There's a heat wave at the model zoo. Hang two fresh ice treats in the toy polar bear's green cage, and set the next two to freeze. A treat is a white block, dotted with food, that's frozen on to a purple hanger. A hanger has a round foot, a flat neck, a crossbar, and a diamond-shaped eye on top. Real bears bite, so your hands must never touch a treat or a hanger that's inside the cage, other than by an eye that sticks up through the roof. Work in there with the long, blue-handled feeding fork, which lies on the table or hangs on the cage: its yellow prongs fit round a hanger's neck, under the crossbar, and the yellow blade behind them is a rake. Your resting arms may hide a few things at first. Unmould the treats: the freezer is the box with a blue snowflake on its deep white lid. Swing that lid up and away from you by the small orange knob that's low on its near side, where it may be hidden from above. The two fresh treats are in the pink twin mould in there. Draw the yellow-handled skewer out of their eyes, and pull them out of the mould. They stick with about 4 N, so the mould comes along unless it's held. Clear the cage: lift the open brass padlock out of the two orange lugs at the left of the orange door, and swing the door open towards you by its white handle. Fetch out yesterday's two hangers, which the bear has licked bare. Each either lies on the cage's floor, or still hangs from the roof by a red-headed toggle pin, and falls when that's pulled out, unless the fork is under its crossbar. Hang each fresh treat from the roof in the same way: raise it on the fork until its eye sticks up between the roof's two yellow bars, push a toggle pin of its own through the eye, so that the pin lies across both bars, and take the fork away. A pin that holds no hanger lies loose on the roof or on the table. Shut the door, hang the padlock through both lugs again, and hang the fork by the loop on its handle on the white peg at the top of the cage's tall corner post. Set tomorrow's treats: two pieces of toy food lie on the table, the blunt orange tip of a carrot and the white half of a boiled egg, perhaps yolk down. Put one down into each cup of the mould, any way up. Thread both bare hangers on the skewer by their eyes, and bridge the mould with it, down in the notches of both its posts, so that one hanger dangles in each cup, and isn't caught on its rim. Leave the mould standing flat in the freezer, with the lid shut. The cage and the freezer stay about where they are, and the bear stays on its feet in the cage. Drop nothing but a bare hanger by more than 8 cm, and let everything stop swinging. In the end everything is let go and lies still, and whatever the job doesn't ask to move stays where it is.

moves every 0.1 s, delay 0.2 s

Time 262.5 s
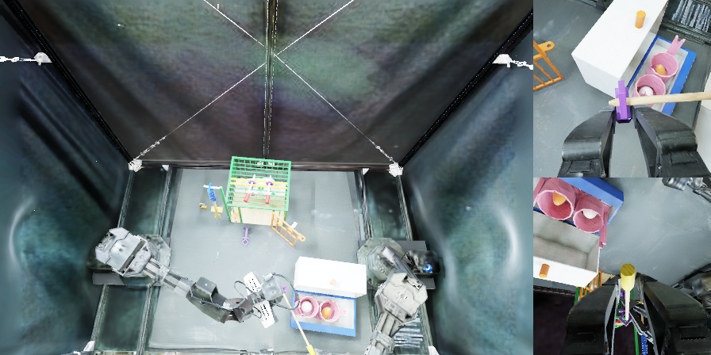C564 R536741233481591536411499455013 L517752276572563529542492410011

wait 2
L503499488
L507499477500501500490
L511500470
L512500469
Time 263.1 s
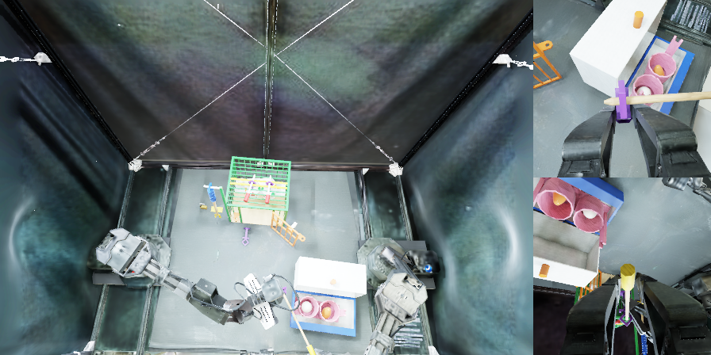C564 R536741233481591536411499455013 L518752274572563529543492410011

L513499473
L513499474
L513499475
L512499476
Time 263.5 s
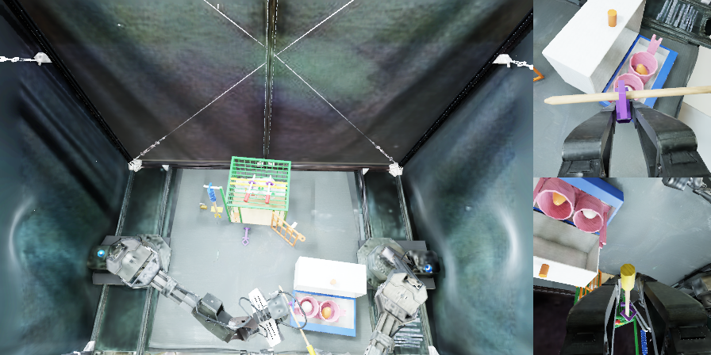C564 R536741233481591536411499455013 L522752263572563528542491410011

L508499483
L507499486
L507497487
L507498489
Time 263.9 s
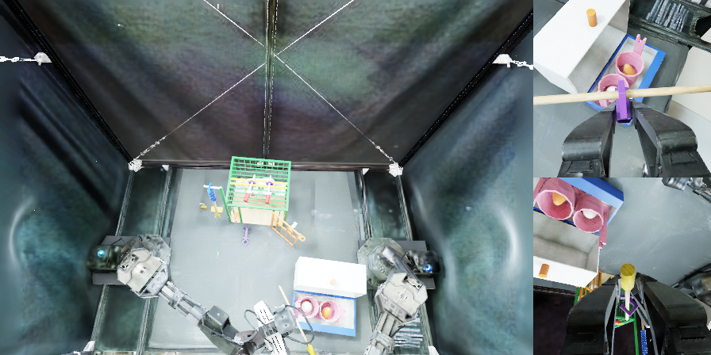C564 R536741233481591536411499455013 L526752256572563528542491410011

L505498490
L504498492
L504498494501500501490
L505499494
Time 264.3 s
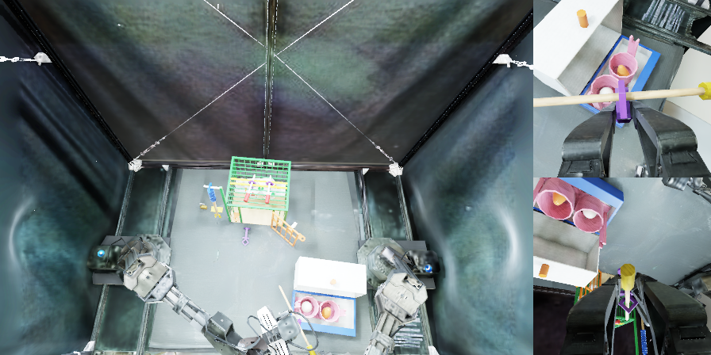C564 R536741233481591536411499455013 L528752252572563528542491410011

L506499494
L506499493
L504498496
L502498498
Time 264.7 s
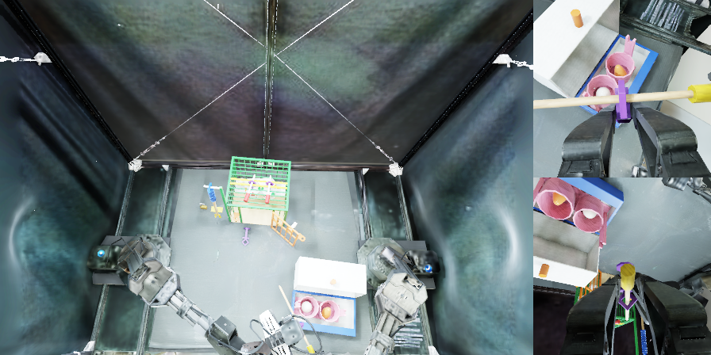C564 R536741233481591536411499455013 L530752250571564529543492410011

L500497499
L500497499
L500497499
L500498500
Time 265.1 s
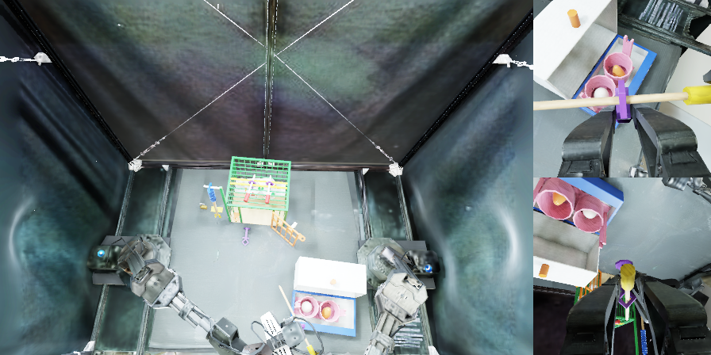C564 R536741233481591536411499455013 L530752250571564529543492410011

hold
L500498500
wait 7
L500499501500499499520
L500499501500499500520
L500500500500500500515
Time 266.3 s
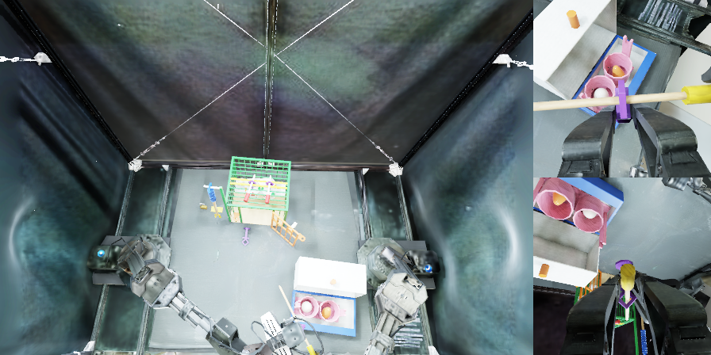C564 R536741233481591536411499455013 L530752250572564529542493410013

hold
hold
hold
hold
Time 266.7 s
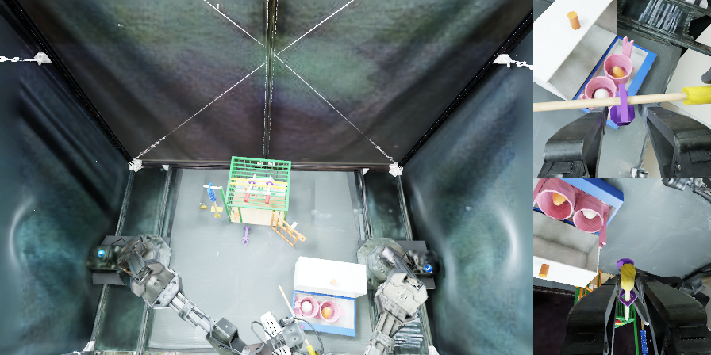C564 R536741233481591536411499455013 L530752250572564529543493410030

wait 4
L490490496
L480480492
L468473497502502502500
L462474504505504505500
L462480515509506508500
L465486523511508509500
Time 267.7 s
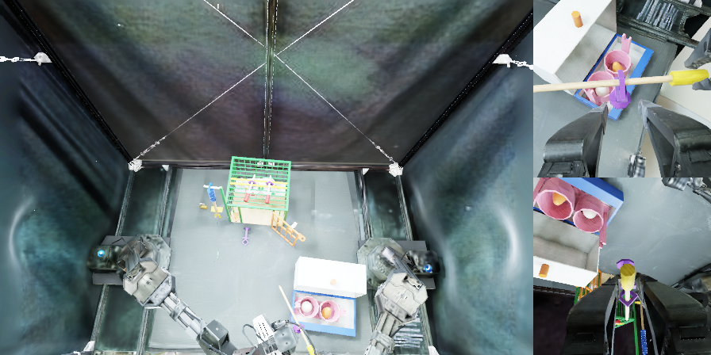C564 R536741233481591536411499455013 L523745247571564528541494409030

L471492522510507508500
L470493522510507509500
L468494522510508510500
L471495520509507509500
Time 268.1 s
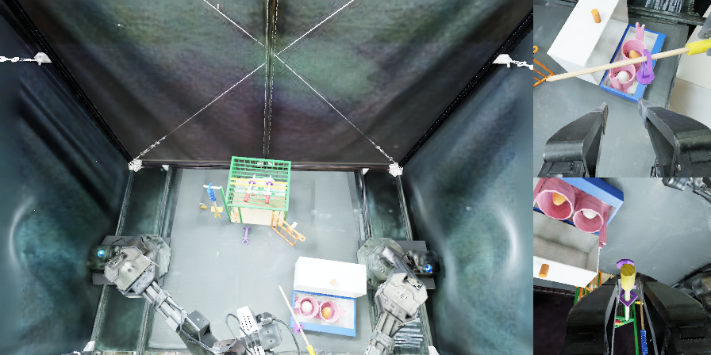C564 R536741233481591536411499455013 L511738254568567529532508406030

L471495521509507509500
L469496521511508510500
L471496519510507510500
L470497519510508510500
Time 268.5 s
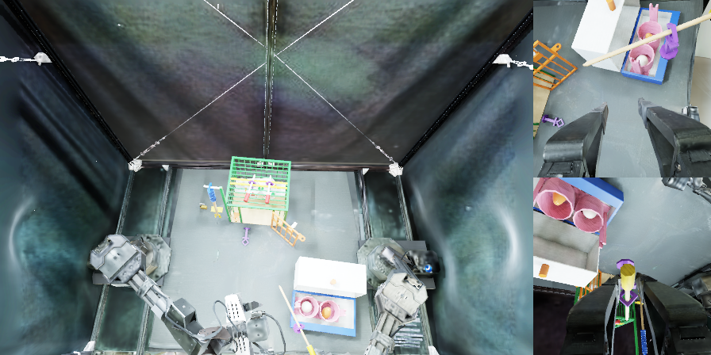C564 R536741233481591536411499455013 L501734261564571530521521405030

L469496521510509511500
L471497519509508510500
L472497521509508511500
L472499523510509512500
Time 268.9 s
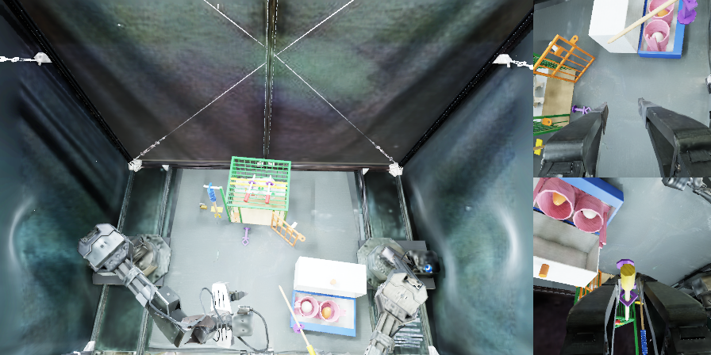C564 R536741233481591536411499455013 L490730268560574531508533406030

L477500521509507510500
L482502526509508511500
L485504533510510513500
L491505529508506510500
